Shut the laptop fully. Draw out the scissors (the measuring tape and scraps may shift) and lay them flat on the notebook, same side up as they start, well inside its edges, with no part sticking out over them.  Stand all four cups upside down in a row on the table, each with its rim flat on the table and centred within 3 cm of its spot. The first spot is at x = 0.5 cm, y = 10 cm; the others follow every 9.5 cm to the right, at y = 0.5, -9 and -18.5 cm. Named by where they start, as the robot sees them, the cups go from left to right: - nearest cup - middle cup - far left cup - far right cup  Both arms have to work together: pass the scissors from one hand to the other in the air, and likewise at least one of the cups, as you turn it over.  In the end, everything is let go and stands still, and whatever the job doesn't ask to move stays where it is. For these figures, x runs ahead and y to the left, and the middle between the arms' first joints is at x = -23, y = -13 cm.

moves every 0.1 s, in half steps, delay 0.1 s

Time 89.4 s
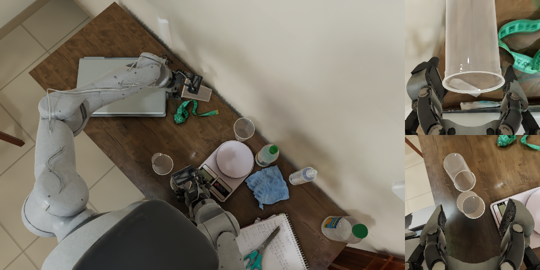C576 R487769282458563565588511546084e528757168 L486808373547588508469525408084e402719318

R552458504504504515500 L502498501501500498485
R554452515504502518500
R544466515503502512500
R543468522504504511500 L500490503
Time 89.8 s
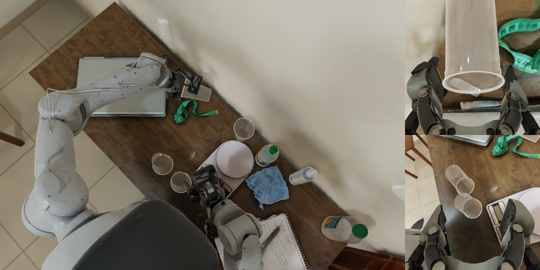C576 R496760283451555567586521545084e532756167 L486808373547588508469525408084e402719318

R542462531504502515500 L500482500
R535470526503502510500 L500486500
R533470527504502511500 L498470499e488476509
R535464530505500516500 L495450496e477466511
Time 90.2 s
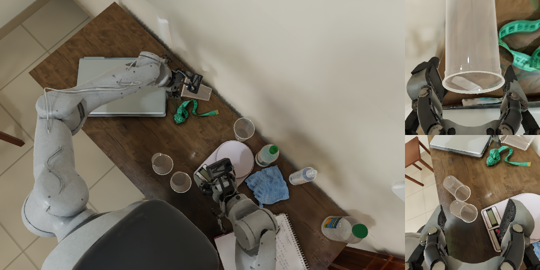C576 R503754287447550569585528545084e534755171 L486806373547588508470525408084e401717318

R546460536505504516500e526486529 L498432493500500497490
R542462534505504514500e527486527 L499428484498500493490
R533474522501502508500 L501444486499500492490
R529476519502500507500 L503448480498500489490
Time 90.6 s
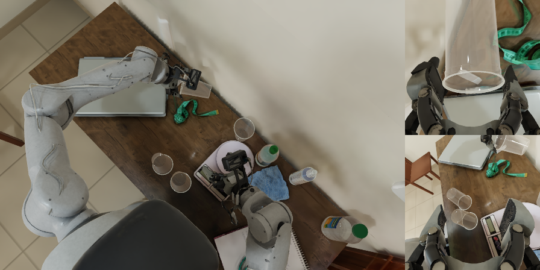C576 R510747293443542571582536545084e538753176 L486793371550586508471525408084e394710319

R525474521503500510500 L505444466496500485490
R526474522503502510500 L505440469496500482490
R525474521503502510500 L507444463495500479490
R525474521503500510500 L512446457495500476490
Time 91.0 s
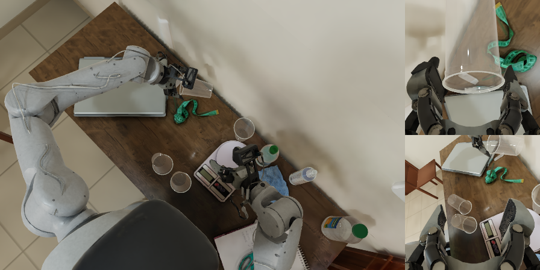C576 R515743296441537572580540545084e540752179 L488783366558581506474526407084e388705318

R525476521504500508500 L512448454495500476490
R525476521504502508500e518486516 L513454452493498475490
R525474521503502510500e518486516 L516458445492500474490
R521482515500500507500 L510472453494500481490
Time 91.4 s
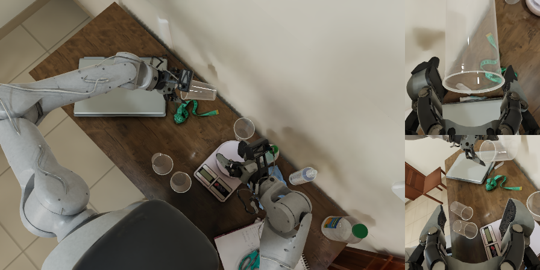C576 R520738300439531573577545546084e542750184 L492770356574567503480526406084e380699315

R523480517501500508500 L511480451496500482490
R525474521503500510500 L517480440494500478490
R526474522503502510500 L519486430492500477490
R523474519503502510500 L515490432491500478490
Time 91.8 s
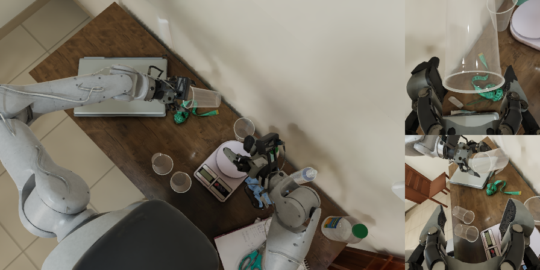C576 R524734304437526573574550546084e544748187 L496764346584555502485526405084e376695313

R514480518504500508500 L515492436493500480490
R510486517504500508500 L514492441494500481490
R499494514502500507500 L513494442495502484490
R493500512502500507500e499498504 L511496448495502484490
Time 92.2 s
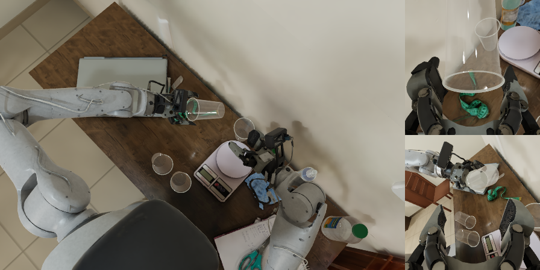C576 R527731307436521574571553546084e544747190 L500760334591541500490524403084e374694312

R487504511501500506500e496502502 L510494456495500486490
R486510509499500504500 L512496457494500488490
R490506507 L509498472496500492490
R488508506500500503500 L505500476498500493490
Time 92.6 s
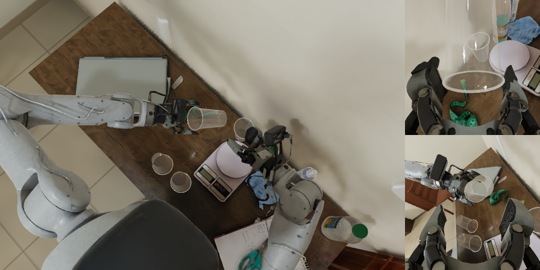C576 R525731309436518574569555546084e544747191 L502758326595532499492522403084e374695312

R488508506502500504500 L507496478499500492490
R489508504 L505500476498502493490
R490508503 L504500481496500495490
R492504504 L503500485
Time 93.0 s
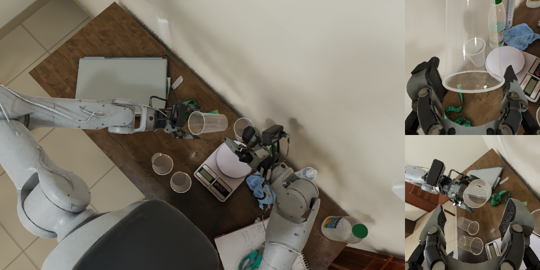C576 R524732310435516575568556547084e542748192 L503757323596527499493522403084e374697312

R492504504 L503500482498500496490
R494504501500500503500 L502500487
R497502500 L502500487498502496490
R497502500 L504498488
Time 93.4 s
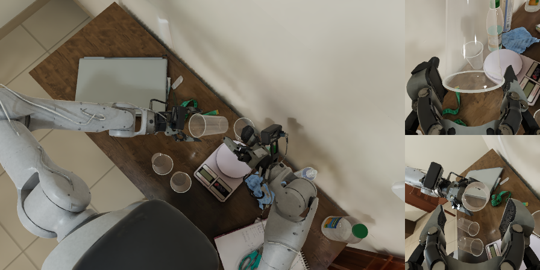C576 R523733311435516575568557547084e542748192 L504757321597525499494521402084e374697311

L503502490500500497490
L502502491e496512495
L500502490
L501500496
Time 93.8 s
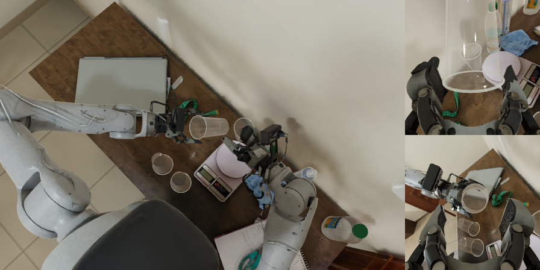C576 R523733311435516575568557547084e541748192 L505757319597523499494521402084e374699311

hold
hold
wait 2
R494504505
R488508509
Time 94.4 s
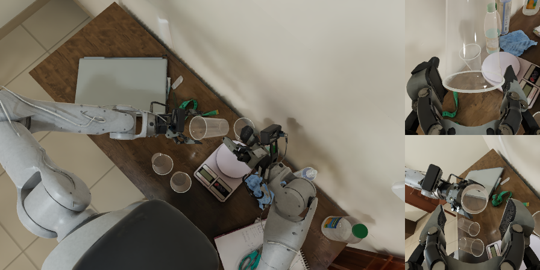C576 R523733311435515575568557547084e541748192 L505757319597523499494521402084e374699311

R474516515
R463522523
R457524525
R455524527
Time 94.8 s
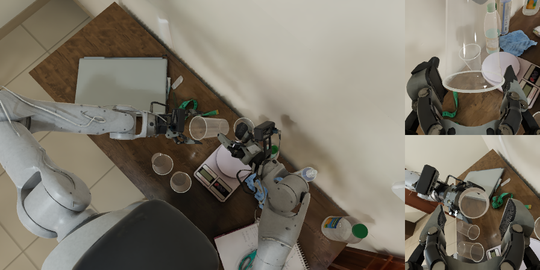C576 R518736315436515575568557546084e539749194 L505757319597523499494521402084e374699311

R465520521
R472514514
R487508508500500500480
R493504502500498500480
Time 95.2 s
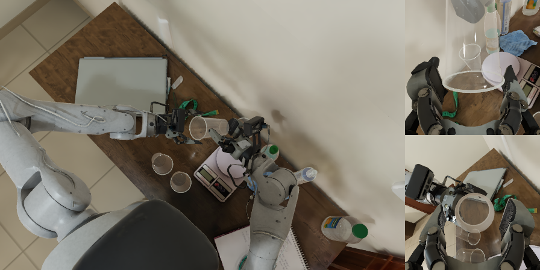C576 R512739318436515575568557547081e536749196 L505757319597523499494521402084e374699311

R497504500498498499463
R498502499498500499474
R498498499500500500484
R497498500500500500485
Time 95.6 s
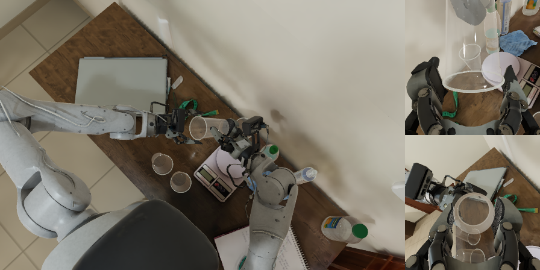C576 R512740319435516575568557547057e536749196 L505756319597523499494521402084e374699311

R497500500500500500485
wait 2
L498500499498500499523
L498500499498500499523
R501498498 L487502501500500500518
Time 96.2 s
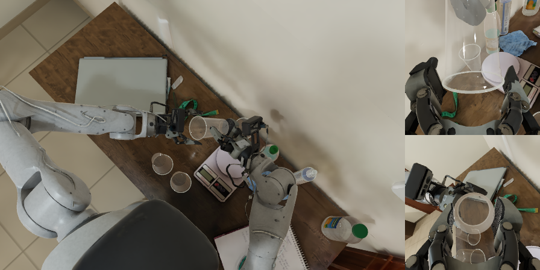C576 R512740319435516575568557547057e536749196 L505756318597523499494520402095e374699311

L476504502
R509496492500500497490 L462508504
R515492486 L453508503
R520490463497500488490 L458510504
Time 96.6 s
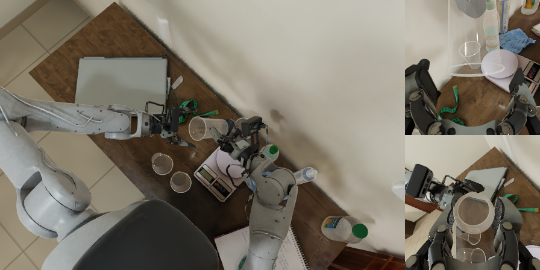C576 R511739318435516574568557547057e536749196 L501757319597522499494521402105e373696310

R522492444494500481490 L465508504
R517500430496500475490 L484506508499498502500
R510512426495500474490 L498506513498496503500
R505516436494500478490e506508452 L506502512498496503500
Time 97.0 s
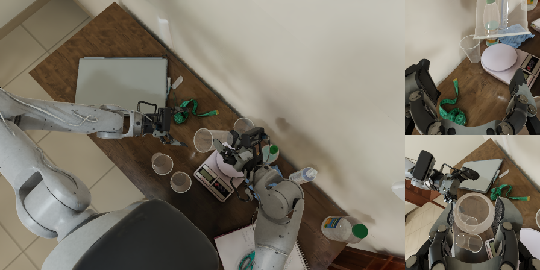C576 R514738307437527573574549546057e540750188 L494759320597524499494520402105e371691310

R501524441495500476490e503508452 L517500525495492506500
R495534439495500474490 L526502536494488511500
R492532450494500478490 L525498531497492508500
R486540455493500480490 L531502528493490510500
